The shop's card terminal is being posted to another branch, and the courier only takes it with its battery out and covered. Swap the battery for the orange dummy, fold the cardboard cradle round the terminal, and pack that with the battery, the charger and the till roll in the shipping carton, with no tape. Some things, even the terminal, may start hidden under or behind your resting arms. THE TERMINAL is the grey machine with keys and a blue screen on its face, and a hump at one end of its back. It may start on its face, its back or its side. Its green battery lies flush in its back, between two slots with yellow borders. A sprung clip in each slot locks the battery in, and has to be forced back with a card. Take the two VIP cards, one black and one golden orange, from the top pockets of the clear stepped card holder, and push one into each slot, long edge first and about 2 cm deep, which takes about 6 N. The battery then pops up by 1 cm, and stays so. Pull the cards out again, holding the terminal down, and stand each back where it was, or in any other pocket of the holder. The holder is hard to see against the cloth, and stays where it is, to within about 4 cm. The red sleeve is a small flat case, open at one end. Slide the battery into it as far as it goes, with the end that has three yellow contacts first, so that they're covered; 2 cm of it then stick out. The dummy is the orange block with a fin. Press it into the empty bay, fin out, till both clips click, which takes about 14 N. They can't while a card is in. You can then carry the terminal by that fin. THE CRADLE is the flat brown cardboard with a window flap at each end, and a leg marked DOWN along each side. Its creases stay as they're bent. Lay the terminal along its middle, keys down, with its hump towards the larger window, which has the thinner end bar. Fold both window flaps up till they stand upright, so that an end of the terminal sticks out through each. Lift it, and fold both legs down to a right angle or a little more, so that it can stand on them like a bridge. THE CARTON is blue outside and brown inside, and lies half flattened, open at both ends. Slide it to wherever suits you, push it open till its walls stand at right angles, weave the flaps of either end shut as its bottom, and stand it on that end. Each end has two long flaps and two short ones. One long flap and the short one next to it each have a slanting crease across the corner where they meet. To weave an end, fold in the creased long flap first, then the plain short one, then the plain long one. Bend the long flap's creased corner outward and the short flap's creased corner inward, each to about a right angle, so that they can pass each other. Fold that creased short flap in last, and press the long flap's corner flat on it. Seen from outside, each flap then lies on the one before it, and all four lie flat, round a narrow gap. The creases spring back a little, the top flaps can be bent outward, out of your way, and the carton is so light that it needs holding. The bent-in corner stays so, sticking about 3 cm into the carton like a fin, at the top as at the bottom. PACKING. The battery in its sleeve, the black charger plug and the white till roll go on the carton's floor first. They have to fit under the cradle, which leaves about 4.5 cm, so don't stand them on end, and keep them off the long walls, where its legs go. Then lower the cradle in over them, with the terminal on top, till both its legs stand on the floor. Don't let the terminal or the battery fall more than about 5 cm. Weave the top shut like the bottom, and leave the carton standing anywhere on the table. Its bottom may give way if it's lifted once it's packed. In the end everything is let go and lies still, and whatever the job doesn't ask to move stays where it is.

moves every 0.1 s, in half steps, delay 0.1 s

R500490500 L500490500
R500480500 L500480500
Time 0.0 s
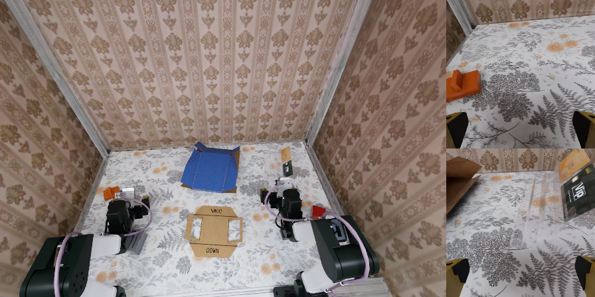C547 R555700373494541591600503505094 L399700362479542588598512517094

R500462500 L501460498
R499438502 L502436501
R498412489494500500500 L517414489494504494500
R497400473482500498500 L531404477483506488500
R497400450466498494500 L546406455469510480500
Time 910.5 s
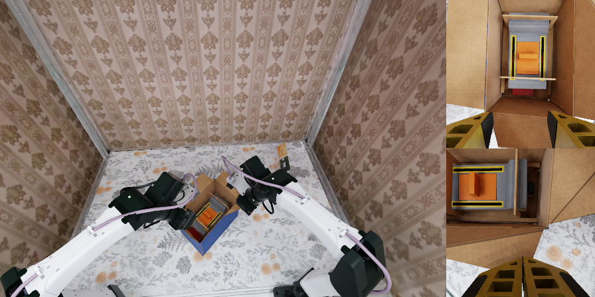C547 R514674342466591524564504577000 L464666328531588537578499437049

R498490518508506496500 L451460459530508475500
R498492518508504496500 L457464461530508477500
R498492518508504496500 L472470471524510479500
R498494516508504496500 L480476478521510482500
R498494516508504496500 L485478482518510485500
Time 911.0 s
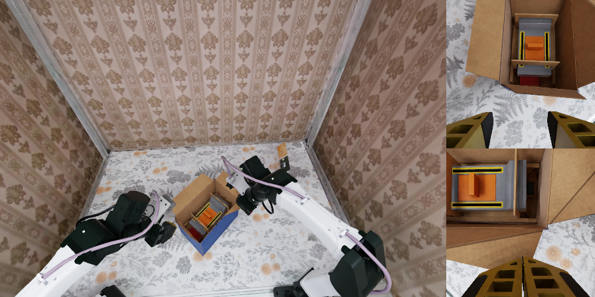C547 R514674342466591524565503576000 L452662320540578549578499437049

R498494516508504496500 L487480483515510486500
R500494517508504496500 L489478483515510486500
R498494518508504496500 L493480485515510488500
R498492516507504498500 L497484484512510489500
R497492516507504498500 L496486486512510491500
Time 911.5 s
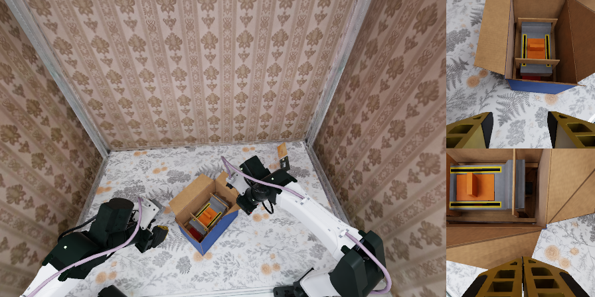C547 R514674342467591525565503576000 L448660317543573553578499437049

R497492514507504498500 L496488486512510491500
R497492514507504498500 L495488485512510491500
R497492514506504500500 L497488484511510493500
R497492514506504500500 L502490488508508494500
R497492514504504499500 L506492489506508496500
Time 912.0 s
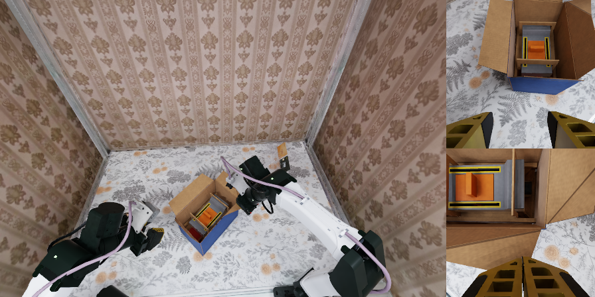C547 R514674342468591525565502576000 L445659316546569555578499437049

R497492514506504500500 L507496492506508496500
R497492514506502500500 L505496491506508496500
R497494514504502499500 L507496492506508496500
R497494514504502499500 L506494494506508496500
R497494514504502499500 L506494494506508496500
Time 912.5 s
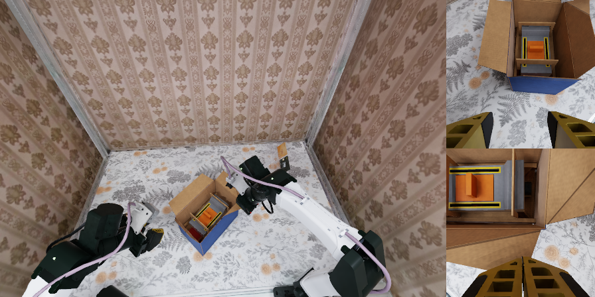C547 R514674342467591525565502576000 L445659315546569555577499437049

R497494514506502500500 L506492494506508496500
R497494514506502500500 L506492494506508496500
R498494512504502499500 L506492494506508496500
R498494512504502499500 L505492493506506496500
R498494512504502499500 L505492493506506496500
R499496510 L505492493506506496500
R500496511 L505492493506506496500
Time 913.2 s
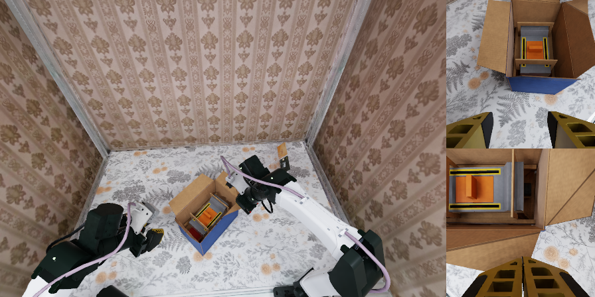C547 R514674343467591526565502576000 L446659315547569555577499436049

R500496511 L504492495506506496500
R499496508 L504492495506506496500
R499496508 L505492493506506496500
R501498509 L505492493506506496500
R501498509 L506492494506508496500
R499498508 L506492494506508496500
R499498508 L505492493506508496500
R499498508 L505492493506506496500
R499496508 L505492493506506496500
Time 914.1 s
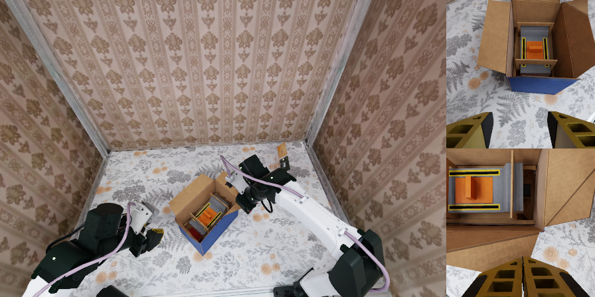C547 R514674343467591526565502576000 L445659315547569555577499436049

R499496508 L506492494506506496500
R500496506 L506492494506506496500
R500498506 L505492493506506496500
R500498506 L505492493508506496500
R500498506 L505492493506506496500
R500498506 L506494494506506496500
R500498506 L506494494505506498500
R501498504 L506492494506506496500
R499498504 L504492495506506496500
L504492495506506496500
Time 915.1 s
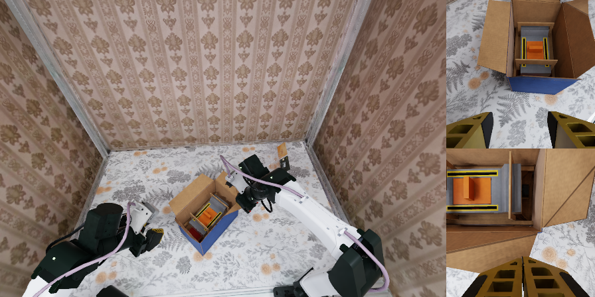C547 R514674344468591527566501575000 L445659315547569555577499436049

L506492494506506496500
L505492493506506496500
R499506497 L505492493508506496500
R498514493 L505492493508506496500
R498522487 L506492494506506496500
R501532479500498500500 L506494496505506498500
R505536474 L506494496505506498500
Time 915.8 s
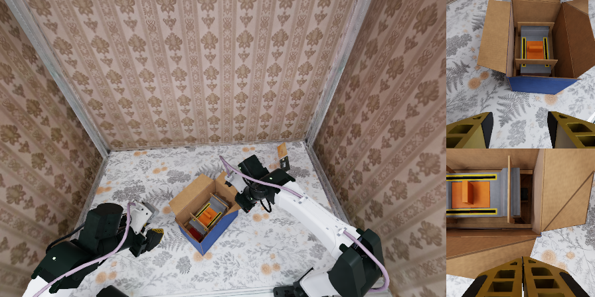C547 R513675344468590528566500575000 L445659315547569555577499436049

R507530475 L505492493506506496500
R505512480 L505490493508506496500
R503512480 L505490493508506496500
R502518477 L505492493506506496500
R503524473 L504492495506506496500
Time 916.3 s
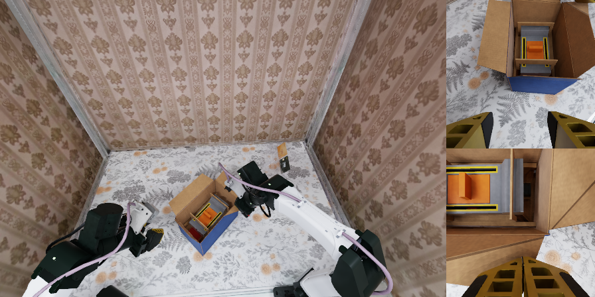C547 R513679343468590529566500575000 L445659315547569555577499436049

R504518476 L505492493506506496500
R504518478 L506492494506506496500
R502520477 L506492494506506496500
R502522475 L506492494506506496500
R504518478 L505492493506506496500
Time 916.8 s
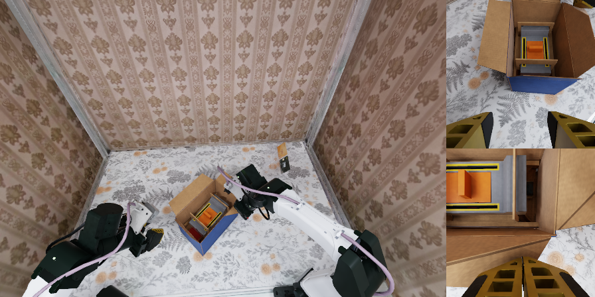C547 R512681342468590529566499575000 L445659315547569555577499436049

R505514479 L505492493506506496500
R507512479 L506494496505506498500
R507512479 L506494496505506498500
R507512479 L506496496505506498500
R507512479 L506494496505506498500
R507510479 L505494498505506498500
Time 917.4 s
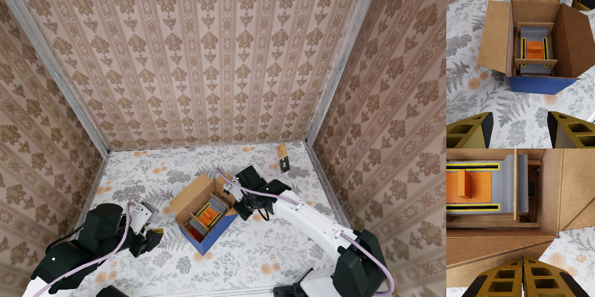C547 R512682342467590530566499575000 L445659315547569555577498436049

R507510479 L505494498505506498500
R503506486 L505494498505506498500
R502506488 L506494496505506498500
R502506488 L506494496505506498500
R502506488 L505494498505504498500
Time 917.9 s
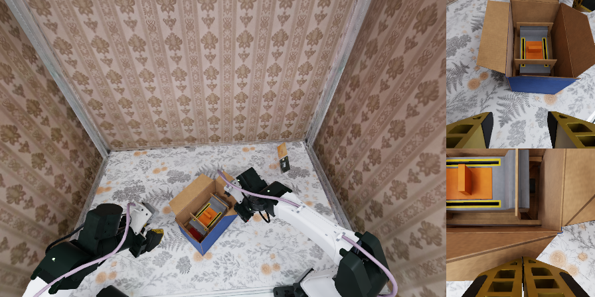C547 R513683341468590530566499575000 L446659315548569555576499435049

R502506488 L505496498503504497500
R502504488 L504496499
R503504491 L504496499
R502502494 L505496498
R502502494 L503496499
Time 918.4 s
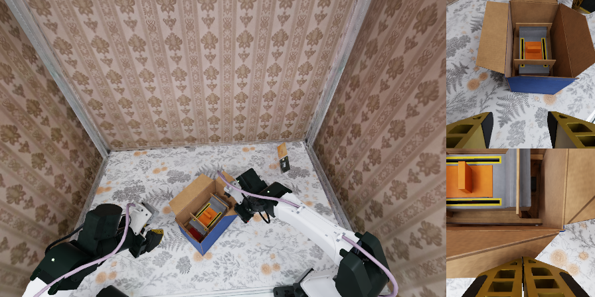C547 R513683340468590529566499575000 L446659315548568555576498435049

R502502494 L504496499
R502500494 L504496499
R502500494 L503496499
R502500494 L503496499
R502500494 L503496499
R502500494 L503496499
R502500494 L503496499
R502502494 L502496501
R504502495 L502496501
R503502497 L503496503
L503496503
L503496503
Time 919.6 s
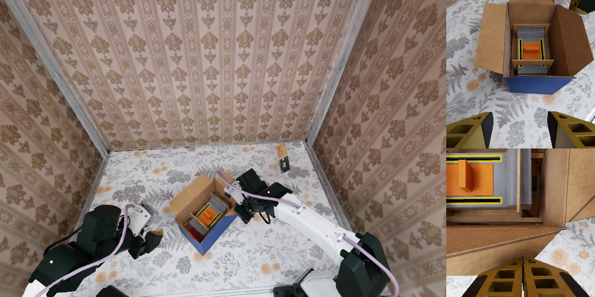C547 R513683340468590529566499575000 L446658314549567555575499434049

L501496503
L501496503
L503496503
R505486498 L503496503
R510472495 L503496503
R514458496 L501496504
R512442502 L501496504
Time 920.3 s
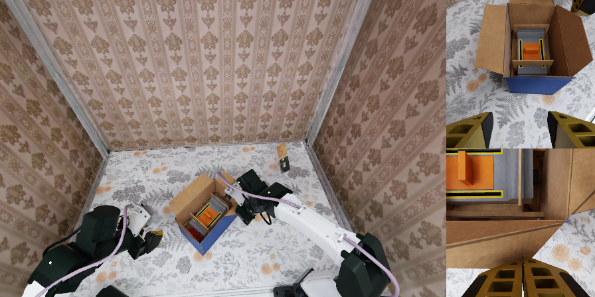C547 R514683338470592527566500575000 L446658314550567555575499434049

R508440518508506518500 L503496503
R510448527511510529500 L503496503
R506462524510508525500 L501496503
R496478518508504518500 L501496504
R486486516506500513500 L501496504
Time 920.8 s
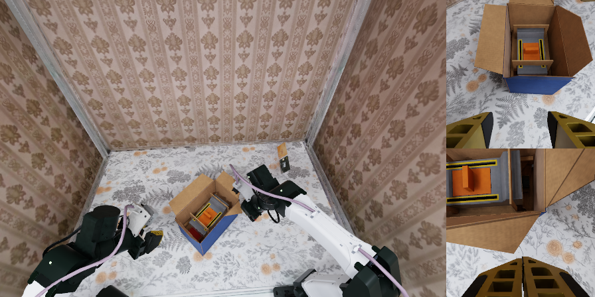C547 R518676339465589530569503572000 L446658314550567555575499434049

R485490518505500510500 L501496503
R487488519507500509500 L501496503
R489490519507500509500 L501496503
R489490519507500509500 L501496504
R489490519506500508500 L501496503
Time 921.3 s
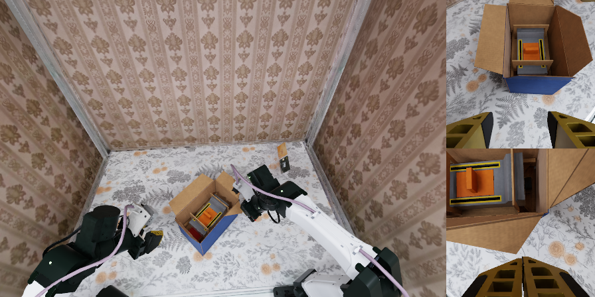C547 R518676338463588530569504572000 L446658314550567555575499434049

R489488519506502508500 L501496503
R489488519508502507500 L501496503
R491488520508502507500 L501496503
R491488520508502507500 L501496503
R491488520508502507500 L501498503
R492486529510508519540
R493484538514514533540
R496482547519520543524
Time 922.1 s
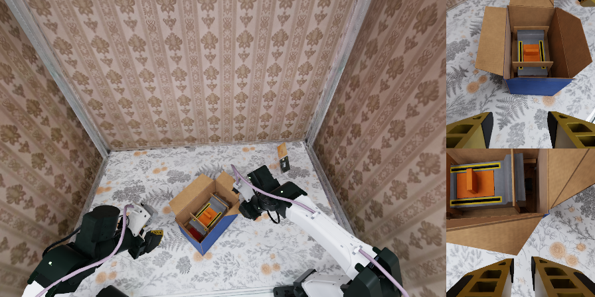C547 R518677339462587530570506571028 L446658314550566556575499434049

R492472552522520550500
R486464559525520554500
R483458560527520556500
R482456562527520556500
R485452560527520556500
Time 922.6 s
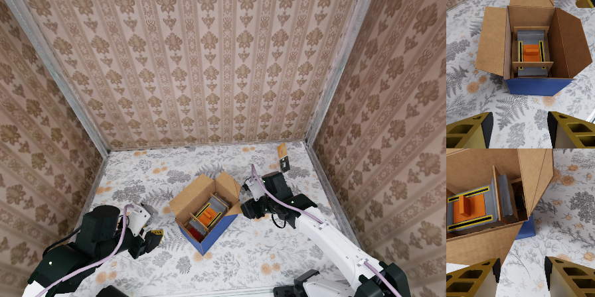C547 R520679343448575542577520560040 L446658314550566556575499434049

R483450553525514543500
R484446550526512541500
R486446546526510539500
R493452544525512537500
R495452543525512537500
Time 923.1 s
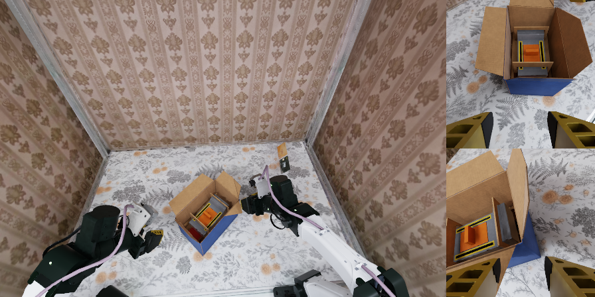C547 R520679348439560552578533553040 L446658314550566556575499434049

R495448545525512537500
R494448540525510532500
R494448536524508528500
R495448532524506523500
R497454527521504518500
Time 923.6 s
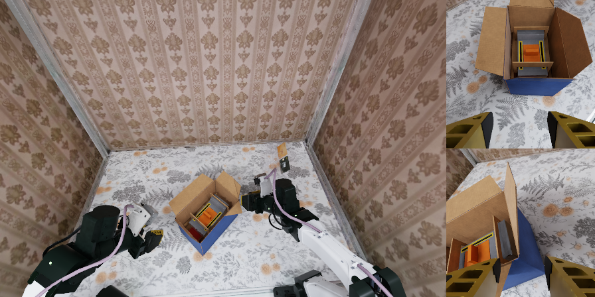C547 R519678352436549559577542549040 L446658314550566556575499434049

R498458523519502513500
R497460520518502510500
R500464519516500510500
R500466519514500507500
R498468516514500507500
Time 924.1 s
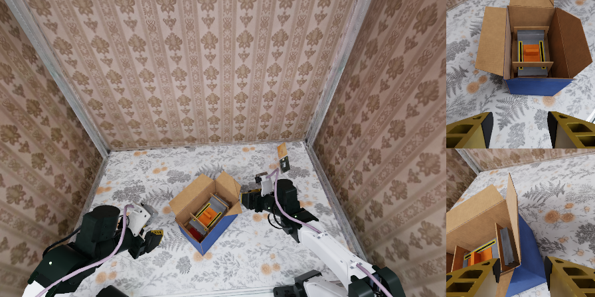C547 R519676353435545561576543549040 L446658314550566556575499434049

R498468516514500507500
R498468516514500507500
R498468516514500507500
R498468516514500507500
R498468516515500505500
R498468516515500505500
R498468516515500505500
R498468516515500505500
R498468516515500505500
R499470515515500505500
R500474513511500504500
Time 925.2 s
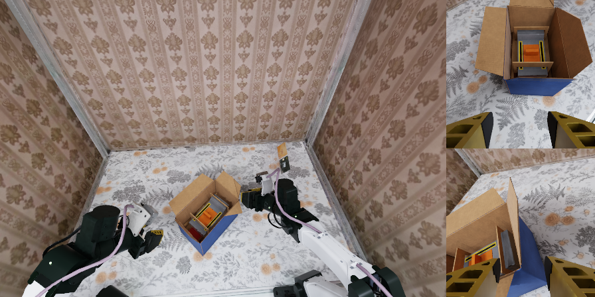C547 R519675354435543562575543549040 L446658314550566556575499434049

R499482508508500503500
R498488506506498502500
R498488506
R498488506
R499490504
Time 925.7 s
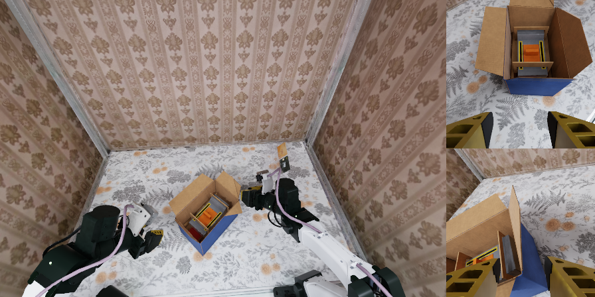C547 R519673354434541563575543550040 L446658314550566556575499434049

R501490504
R501492504
R501492504
R499492504
R499492504
R499492504
R499492504
R499492504
R499492504
R492496512
R485500518
R477506524504500499500
R475510529
R477504524
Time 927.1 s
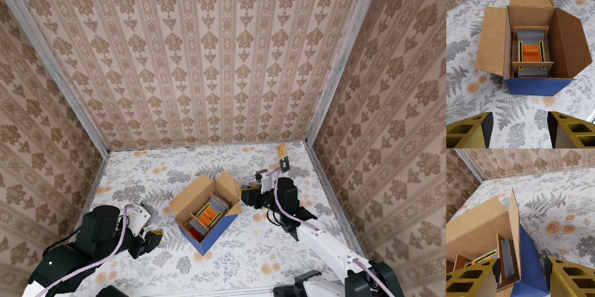C547 R518674356434539563574543551040 L446658314550566556575499434049

R482498526505504498500
R484494526507506498500
R484494528507506498500
R486494529505506498500
R487492529505506498500
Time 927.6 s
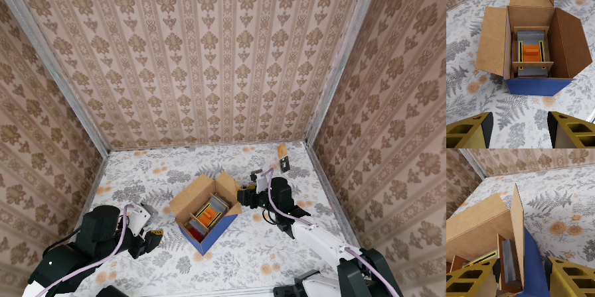C547 R515677357432540562573542553040 L446658314550566556575499434049

R486492529507506498500
R484494528505506498500
R487494525505506498500
R492492523504506499500
R495490520504506499500
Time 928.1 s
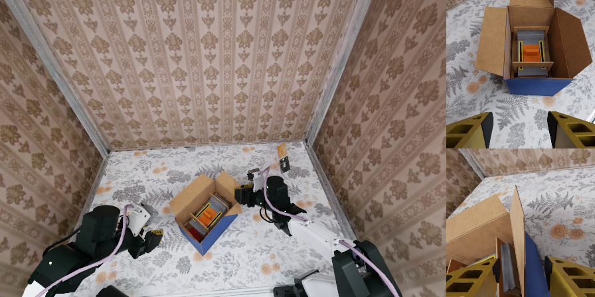C547 R512678360432539562573541554040 L446658314550566556575499434049

R496490518503506499500
R497494516503506499500
R497494516503506499500
R497494516503506499500
R497494516501506498500
R497496516501506498500
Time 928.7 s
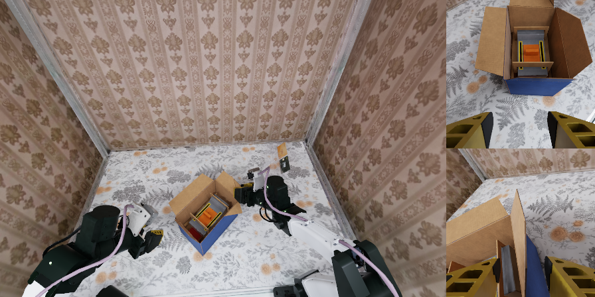C547 R512677360432538563573541554040 L446658314550566556575499434049

R497496514501506498500
R499498510
R499498510
R497498509
R497498509
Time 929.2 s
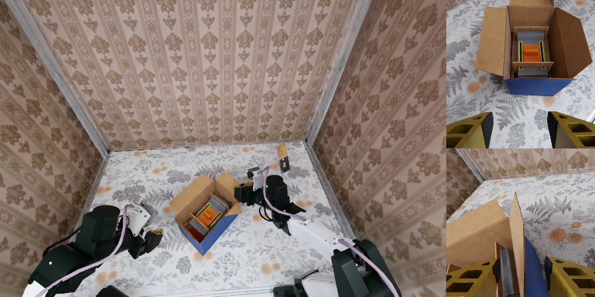C547 R512676361433538564574541553040 L446658314550566556575499434049

R497498509
R497498509
R497498509
R499498508
R501500504
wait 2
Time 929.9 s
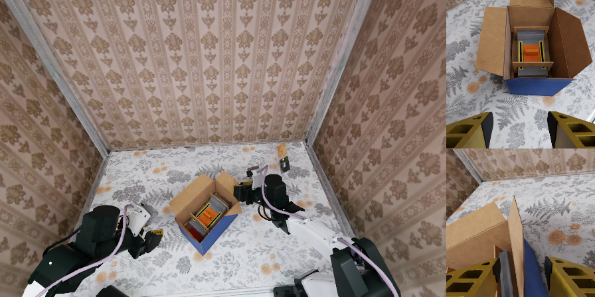C547 R512676362434538565575540553040 L446658314550566556575499434049

R500502500500500500495
R500502500500500500495
R500502500500500500490
R500502500500500500490
R500502500500500500490
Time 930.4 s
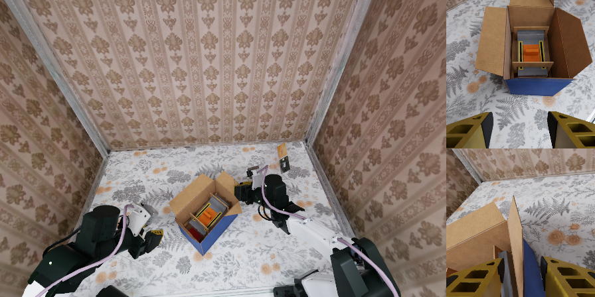C547 R512676362434539565575540552033 L446658314550566556575499434049

R500502500500500500490
R500500500500500500490
R500500500500500500490
R500500500500500500491
R500500500500500500493
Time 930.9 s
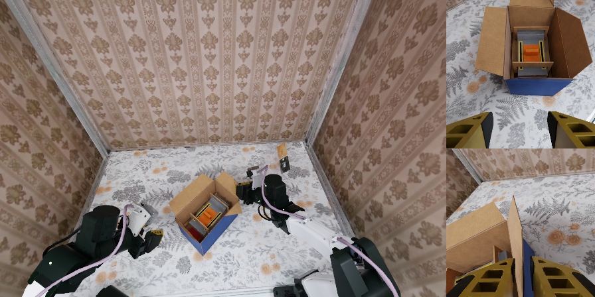C547 R512676362434539565575540552012 L446658314550566556575499434049

hold
hold
hold
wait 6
R500500500500506494500
R498500499502510488500
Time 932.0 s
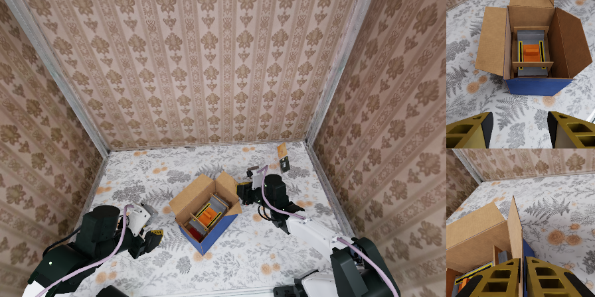C547 R512676362435539565575540552005 L446658314550566556575499434049

R498500499503518480500
R504500499504526472500
R509500499503530467500
R513502498502532465500
R516502497503532463500
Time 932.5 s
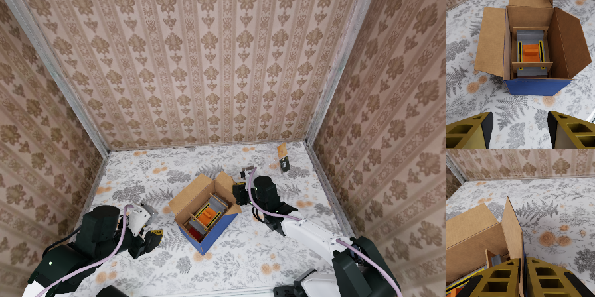C547 R509676362447543573585529544005 L446658314550566556575499434049

R517502495503532461500
R518504498501532460500
R519506500501534460500
R518506502502534458500
R521508501502534458500
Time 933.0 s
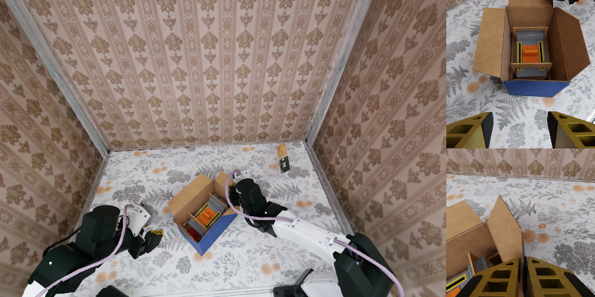C547 R508676362471550582595508529005 L446658314550566556575499434049

R522508499501534460500
R522508499501536460500
R522508497501536460500
R522508497501536460500
R525508494501534460500
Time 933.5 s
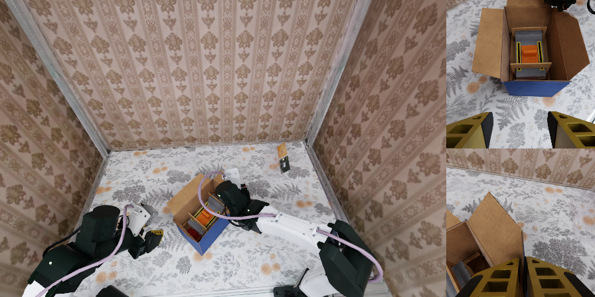C547 R507676363494551586598487514005 L446658314550566556575499434049

R525506494502534458500
R526506492500534458500
R526508492501534456500
R527506489502534454500
R530506487502534454500
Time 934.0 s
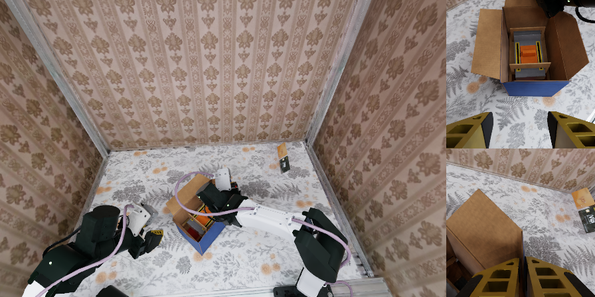C547 R506677364522546586593465495005 L446658314550566556575499434049

R531506485502530454500
R531506484501528456500
R533502484499522461500
R531502484498518465500
R532500482497512473500
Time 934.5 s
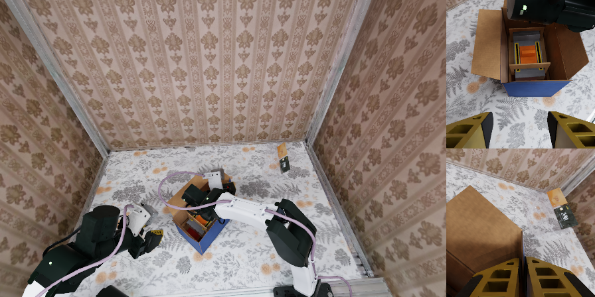C547 R505677365543538582584449480005 L446658314550566556575499434049

R529498483497508478500
R529498483497504480500
R526498486497504480500
R524498487497502480500
R524498487497502480500
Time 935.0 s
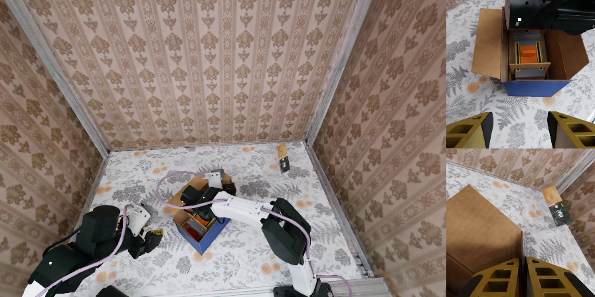C547 R506678364546537580582448476005 L446658314550566556575499434049

R524498487495502479500
R523498489495502479500
R523498489495502479500
R521498488495502479500
R521498488497502480500
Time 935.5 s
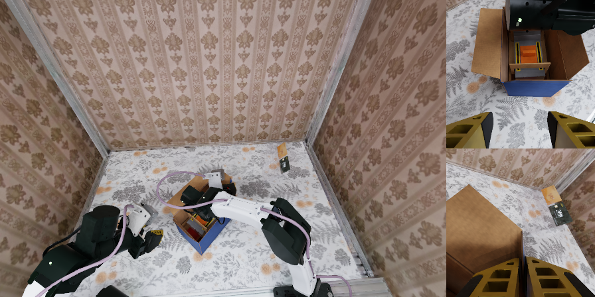C547 R506678364547537580582448476005 L446658314550566556575499434049

R521498488497502480500
R523498489497502480500
R521498488497502480500
R521498488497502480500
R521498488497502480500
R521498488495502479500
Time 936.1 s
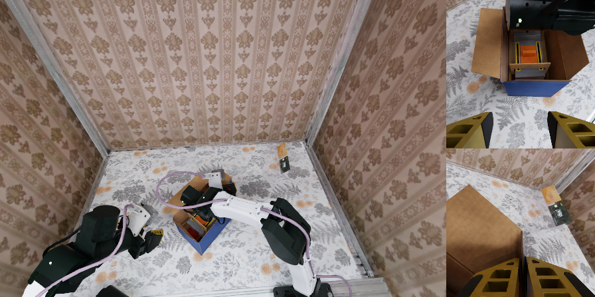C547 R506677364547537580582448476005 L446658314550566556575499434049

R520498490495500479500
R520498490497500480500
R520500490496500482500
R520498490496500482500
R520500490496500482500
R520500490496500482500
R520500490496500482500
R520500490496500482526
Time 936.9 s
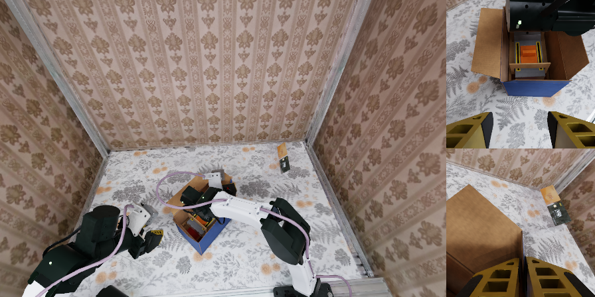C547 R507677364547537580582448476005 L446658314550566556575499434049

R520500490496500482526
R520500490494500481514
R518504492495500483500
R515504495494500487500
R510506495495500490500
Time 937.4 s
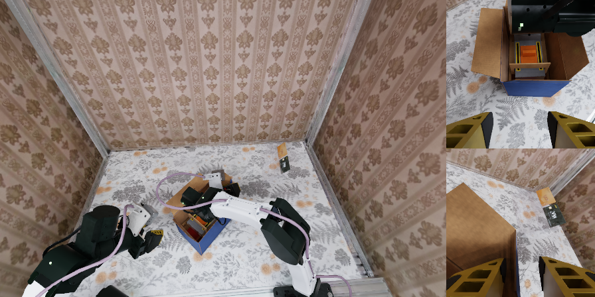C547 R508677363549534580579444476030 L446658314550566556575499434049

R510506495494500492500
R510506497496500492500
R508506496496500494500
R508506496496500494500
R508506496496500494500
R508506496496500494500
R508506496496500494500
R508506496496500494500
